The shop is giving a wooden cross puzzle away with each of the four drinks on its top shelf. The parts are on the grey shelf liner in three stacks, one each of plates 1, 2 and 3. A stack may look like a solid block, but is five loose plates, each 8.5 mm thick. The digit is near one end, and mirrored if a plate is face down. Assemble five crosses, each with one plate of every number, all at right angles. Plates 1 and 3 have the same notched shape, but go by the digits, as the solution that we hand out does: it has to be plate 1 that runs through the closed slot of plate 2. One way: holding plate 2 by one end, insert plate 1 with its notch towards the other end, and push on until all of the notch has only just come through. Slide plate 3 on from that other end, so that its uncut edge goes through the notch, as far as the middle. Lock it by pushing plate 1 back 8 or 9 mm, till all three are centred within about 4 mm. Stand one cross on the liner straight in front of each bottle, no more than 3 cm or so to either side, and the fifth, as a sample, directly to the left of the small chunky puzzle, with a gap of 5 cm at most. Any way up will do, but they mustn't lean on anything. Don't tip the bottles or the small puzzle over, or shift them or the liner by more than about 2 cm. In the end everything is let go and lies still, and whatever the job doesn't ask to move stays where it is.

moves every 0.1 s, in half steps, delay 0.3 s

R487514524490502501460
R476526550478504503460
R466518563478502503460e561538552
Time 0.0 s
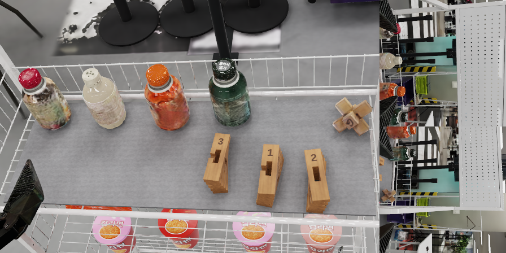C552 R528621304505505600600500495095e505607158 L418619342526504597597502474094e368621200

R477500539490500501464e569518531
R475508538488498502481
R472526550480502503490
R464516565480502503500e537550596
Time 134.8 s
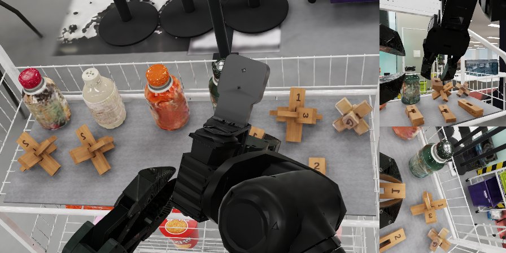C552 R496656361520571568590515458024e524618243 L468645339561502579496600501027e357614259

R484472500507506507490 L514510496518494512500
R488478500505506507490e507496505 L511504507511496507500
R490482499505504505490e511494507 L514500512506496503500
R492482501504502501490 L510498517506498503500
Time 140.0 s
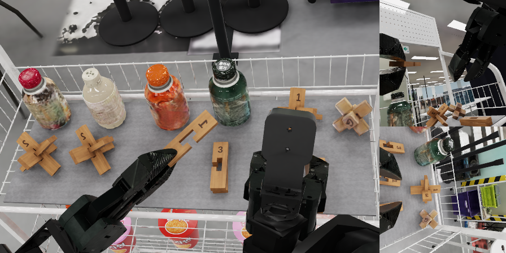C552 R510652346515558580597508477036e550610225 L468641345581475553508594534008e359609269

R519532504 L482498502501512496493
R509530505 L484498500501512496493
R503530506 L484496504504510497493
R503524506 L488498502504508497493
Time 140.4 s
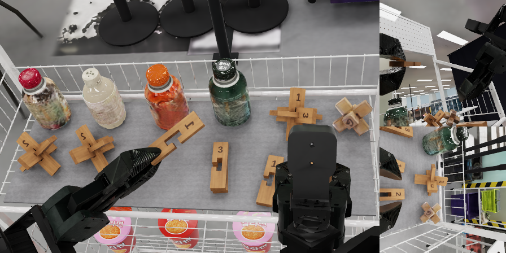C552 R517661347513557581599501483036e552609223 L463639345586470541516592535008e358606273

R503518504 L490498503502506498493
R503514504500500498500 L492498501500506498493
R503514504 L492498501502506498493
R503514506 L492498499502506498493
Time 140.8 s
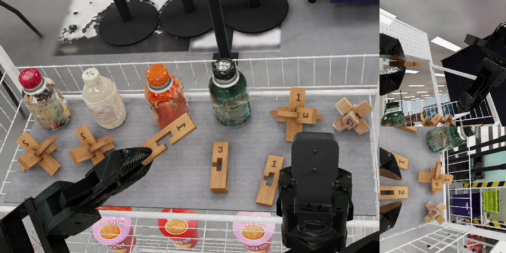C552 R517666348513557581599501483036e550610224 L461639346588467535520591535008e359604275

R503514506 L494498501502506498493
R502508502 L496498501
R500502500
hold
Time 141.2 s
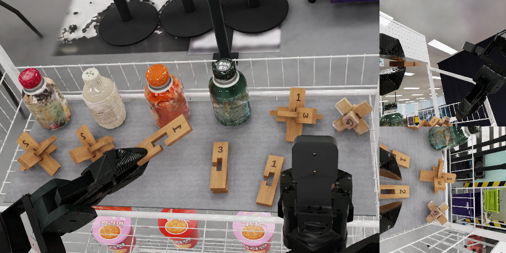C552 R518669349514557581599500483036e549611224 L459638345589465530523591535008e361604276

hold
R500520500
R500540500
R499546496
R501536496
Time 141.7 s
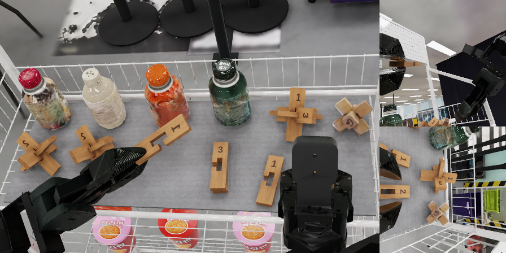C552 R518670350514557581599500483036e549611225 L459638345589465529524591535008e361604277

R502518498500500500464
R501508496500500500464
R500504498500500500473
R500504498500500500476
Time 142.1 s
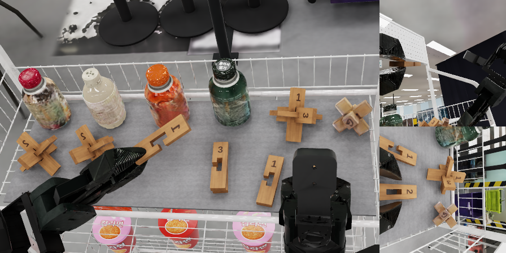C552 R518676350514557581599500483031e547613225 L459638345589465529524591535008e361604277

R500504498500500500476
R499504496498500498476
R499480496498498500490
R498454498
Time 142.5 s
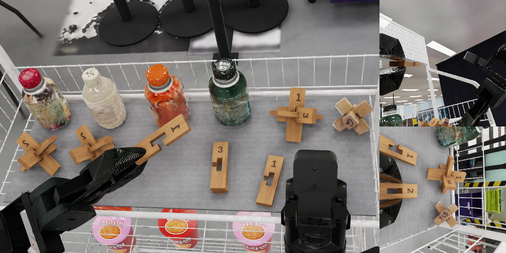C552 R518677350514557581599500483024e547613225 L459638345589465529524591535008e361604277

R493436505505496507490
R479432511510492515490
R471438508511486521490
R461442507512482527490
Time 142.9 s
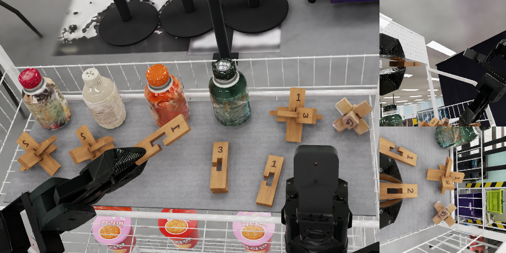C552 R517672349512558581599501485024e549611224 L459638345589465529524591535008e361604277

R463442507514480528490
R463442507514480530490
R463444507512482531490e506498483
R463442507512482529490e500502488
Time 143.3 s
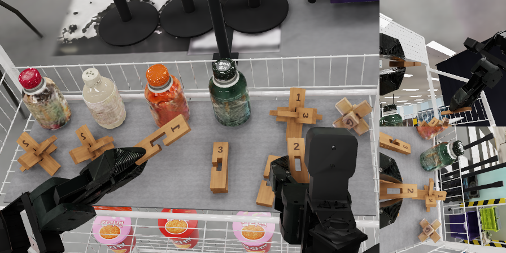C552 R510660350493552585598519497024e553608221 L459638345589465529524591535008e361604277

R463444507512482531490
R463442509512482531490
R467446508512482529490
R465444509514482528490
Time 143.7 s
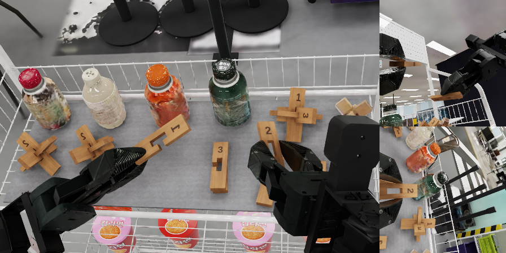C552 R501649351469540586591540514024e555607219 L459638345589465529524591535008e361604277

R465444511514482528490
R465446511512482529490
R485466510506490517490
R487470508506492515490
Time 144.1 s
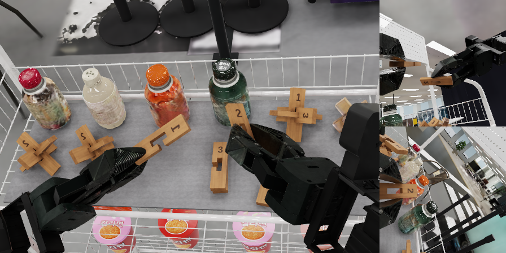C552 R492638352449524583576557530024e554607219 L459638345589465529524591535008e361604277

R479466507508490517490
R477466507508490517490
R489480506505494509490
R488494502
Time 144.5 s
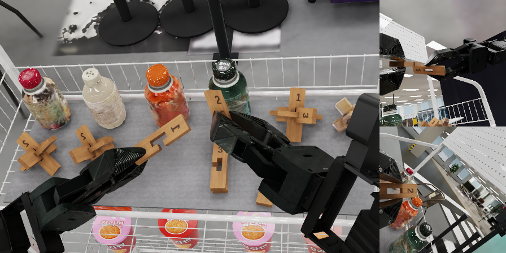C552 R486631353439511578564566541024e553609222 L459638345589465529524591535008e361604277

R484500498500500502490
R479498497
R483500496
R483498496502498502490
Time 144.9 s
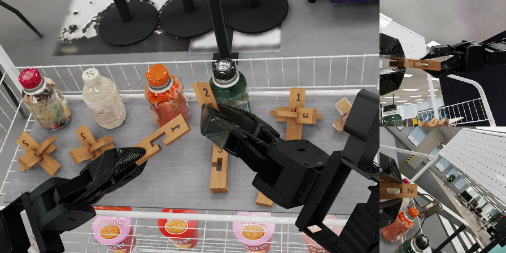C552 R483628353435505576558568545024e551610223 L459638345589465529524591535008e361604277

R483498496
R486500498
R492500499
R494498499
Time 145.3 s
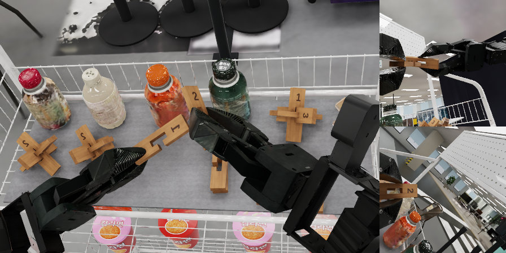C552 R479628352435504576557569545024e550611223 L459638345589465529524591535008e361604277

Re492506497
hold
R502496500
hold
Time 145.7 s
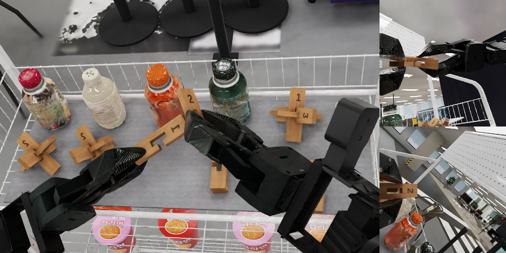C552 R478629352434504575557569546024e549612223 L459638345589465529524591535008e361604277

hold
hold
hold
hold
hold
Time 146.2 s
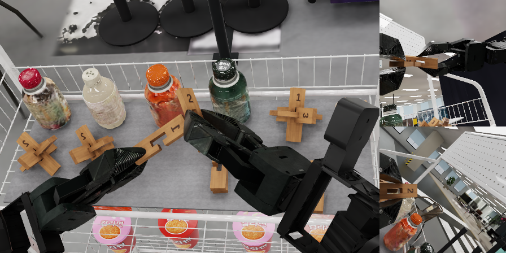C552 R478629352435504576557569546024e548612223 L459638345589465529524591535008e361604277

R498496500500502502490
R498492500503504504490
R494496499
R492504497
R488506498
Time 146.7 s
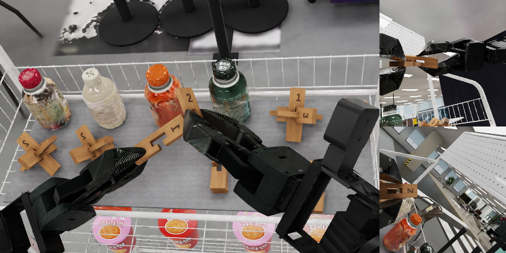C552 R478628352435503576556569545024e548613222 L459638345589465529524591535008e361604277

R485508496
R489506495
R494506503
R497508510
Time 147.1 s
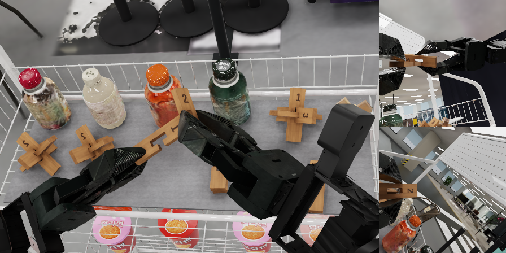C552 R476628351436502577556569546024e546614222 L459638345589465529524591535008e361604277

R498508512
R497508510
R497508506495496505490
R497506504489492509490
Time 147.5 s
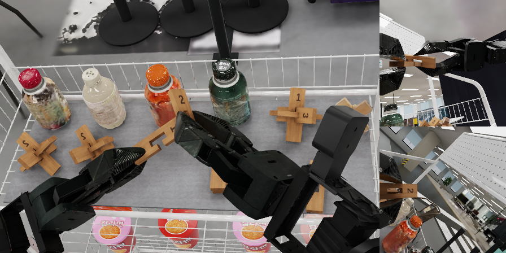C552 R475629352436501577556569546024e545614223 L459638346589465530524591535008e361604277

R498506502487488510490 L504500497
R498506500487488510490 L504500497
R496506501487488512490 L504498497
R496504501489488511490
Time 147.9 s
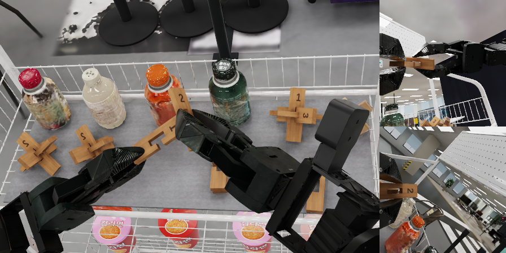C552 R475630353433502574551574544024e545614225 L458638346589465530524591535008e361604277

R494506501489488511490
R494504501487488512490
R494504499487486512490
R492504499489486511490
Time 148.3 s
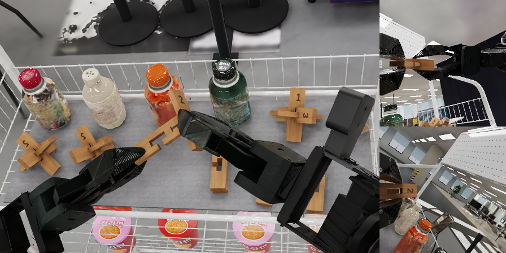C552 R475631353427502568541581542024e546612230 L459638346589465530524591535008e361604277

R490504499490486513490
R490504497490486513490
R487504494495492507490
R489504491
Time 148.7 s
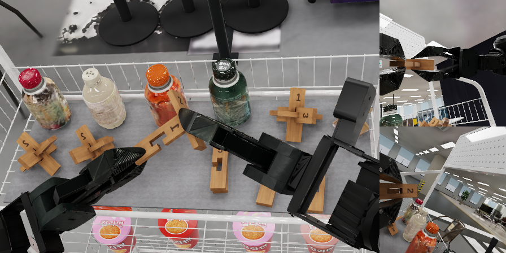C552 R474631353421500561530587538024e546610235 L459638345589465529524590535008e361604277

R485504490
R485506490
R483506492 L499502504
R481508490 L499502504
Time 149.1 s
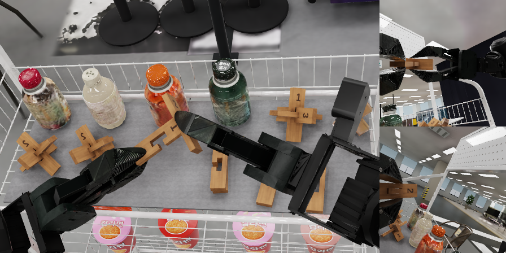C552 R473631352418498558524590537024e545610237 L459638345589465529524590535008e361604277

R481508490 L496502503
R483508490 L496500503
R481508490
R480508488
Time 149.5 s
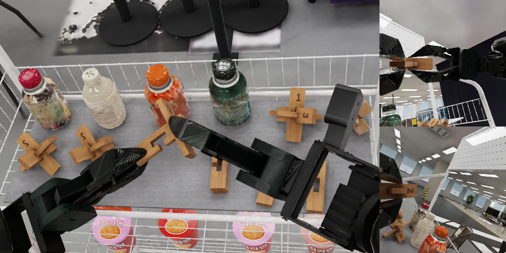C552 R470632351419498558524590537024e544611236 L459638345589465529524590535008e362604277

R478508489
R480508488
R478508489
R478508489
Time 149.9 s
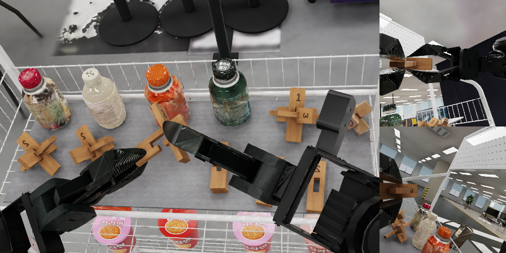C552 R468633351419498558525590537024e543612236 L459638345589465529524591535008e362604277

R478508489
R478508489
R483506490
R481506492
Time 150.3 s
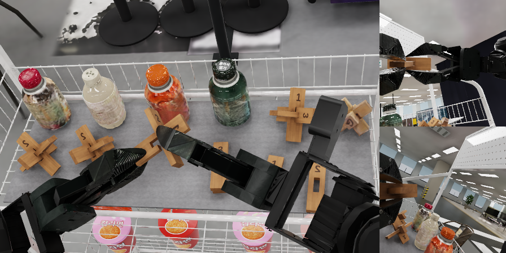C552 R466634350419498558525590537024e542613235 L459638345589465529524591535008e362604277

R479506495
R483504496
R492502497
R496502497
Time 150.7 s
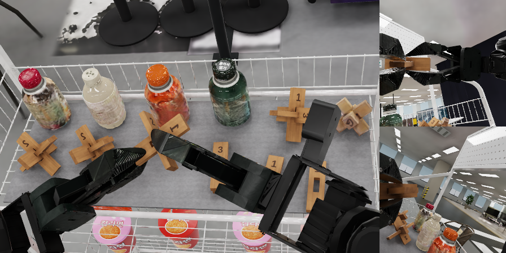C552 R463635349419498558525590537024e541613235 L459638345589465529524591535008e362604277

R496502497
R496500497
R496500497
R496500497
R496500499
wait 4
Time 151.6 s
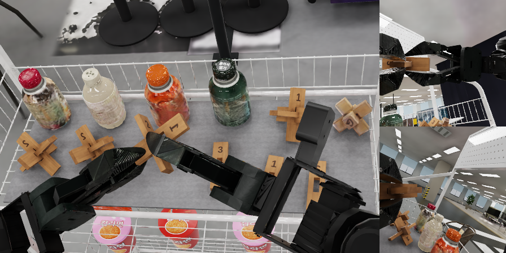C552 R462636349418499558524590537024e541614235 L459638345589465529524591535008e361604277

R500498500500500500518
R500498500500500500518
R500498500500500500516
R507502505500502500508
R507502505
R506502503
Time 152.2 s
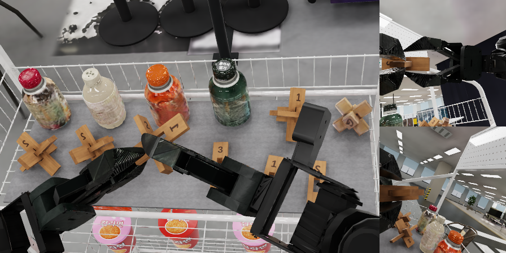C552 R461635348418498557523590537037e541614235 L459638346589465529524591535008e361604277

R504500501
hold
R525498493
R548496484
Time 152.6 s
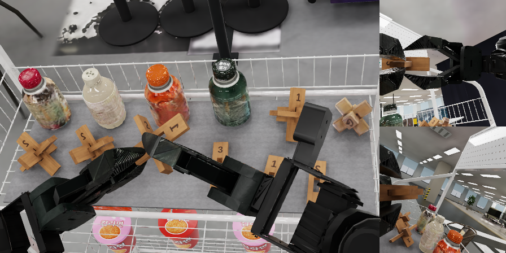C552 R461635348418498557524590537041e541614235 L459638346589465529524591535008e361604277

R551502487499504492500
R537504489498506488500
R519508493500508482500 L492502501484502500493
R512518500499512474500 L484506504467506498493
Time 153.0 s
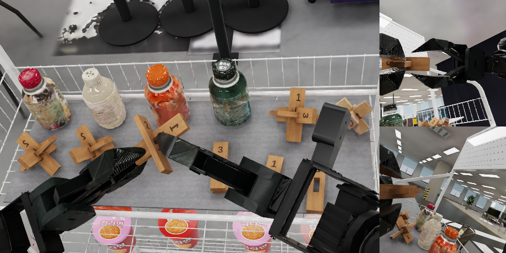C552 R468635347419499558525590536041e544612233 L459638346589465529524591535008e361604277

R502518502500512472500 L480504505463508497493
R502518502500512472500 L482504504463508497493
R503518504500512472500 L480508505464508499493
R503518504500512472500 L480508503464508499493
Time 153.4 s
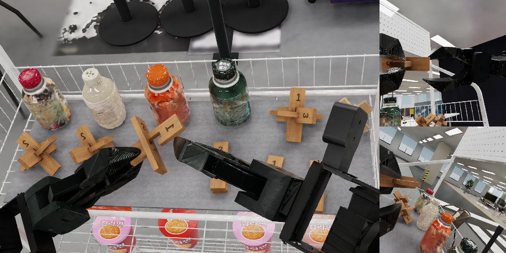C552 R472638347424513564542585533041e548611228 L457639346589469532526594520008e359602277

R500520502498514472500 L480508503464506499493
R500522500498514470500 L480510503464506499493
R498520500500512472500 L484510502463508497493
R496518503500510472500 L484508504463508497493
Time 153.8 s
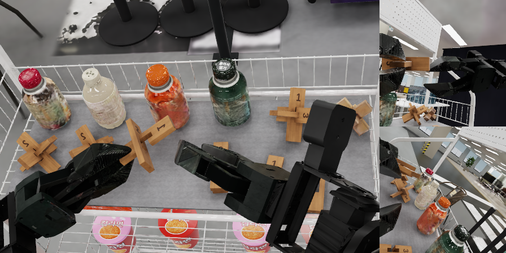C552 R474643349436529571562573527041e549611226 L453640347590476535529595492008e357600278

R498520502498512472500 L488510504464508499493
R497516504498512472500e474516505 L490510501464508499493
R497516504500512472500e471518508 L494510499464508499493
R499516504500512472500 L496510499464508499493
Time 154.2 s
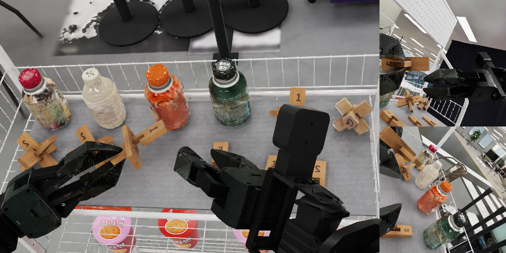C552 R476648350452542577580558518041e547612225 L449641348592483536530588464008e357599279

R498522502498512472500 L500510498464508499493
R497518504498512472500 L503510496463508497493
R499518504498512472500 L507510493463508497493
R499518506500512472500 L511512492464510499493
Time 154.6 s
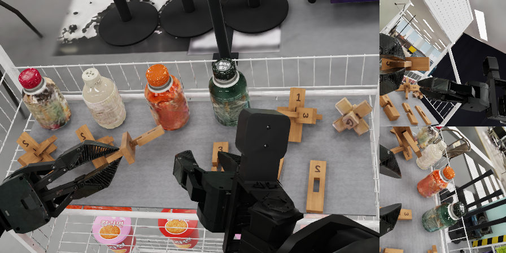C552 R478653351471551581592539509041e542615227 L448642349593491535529575440008e357599279

R501522506500512470500 L511508492464510499493
R499524504498512470500 L511508492463508497493
R499528508499512474500 L513508490463508497493
R499534510497510480500 L515508490463510497493
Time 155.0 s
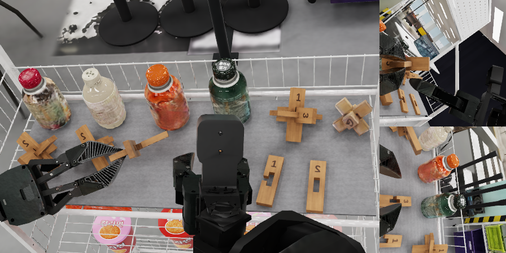C552 R479656352491556582598518499041e536617232 L449644349595499532527555421008e357599279

R501526504498504488500 L509500493479506497493
R501520506 L507500493488504500493
R501520508 L503504496488504500493
R501522506 L505500495490504499493e495504495
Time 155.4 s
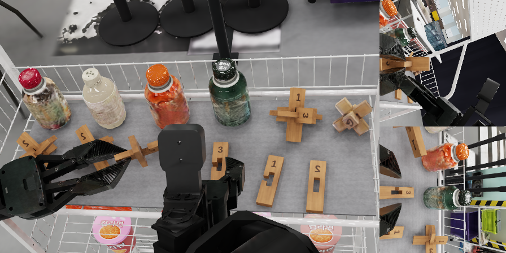C552 R479662354507557582600502491041e529619236 L451645349596504527524532409008e355598279

R499518506 L505502495492502499493
R499516506 L503500496492502497493
R499514506 L503502496490504499493
R499514504 L503502496492504499493
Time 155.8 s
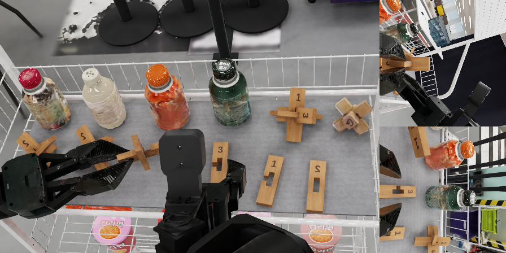C552 R480666355507557582600500491041e528619236 L452646349597505525523525406008e354597278

R499514504 L503498496494502499493
R498508502 L504500497
L503500496
L502500498
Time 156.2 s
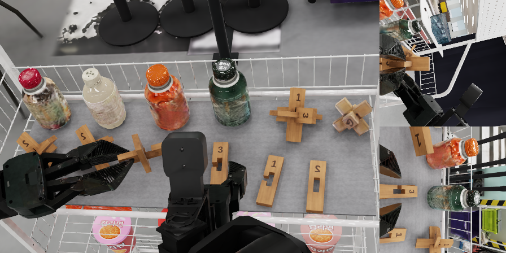C552 R480669356507557582600500491041e527620237 L452646348597506523522519404008e354597278

hold
R500520500500502498500
R500540500
R497544496
R501536496
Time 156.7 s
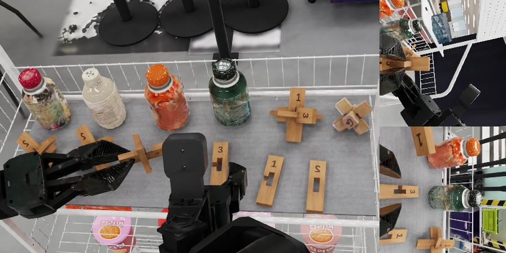C552 R480670357508556582600500490041e526620237 L452646348597506523522518404008e354597278

R500520498498500500460
R499510496498500500460
R497504496500500500467
R498502498500500500476
